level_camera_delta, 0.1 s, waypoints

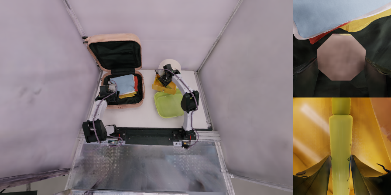R 176 833 612, -20 89 40, 70 -15 70, 29. L -294 858 474, 13 76 64, 99 -2 -17, 66. Camera 969, 0 87 49, 100 0 0

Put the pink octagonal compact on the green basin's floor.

R500504497498502501471 L509473491496501501484
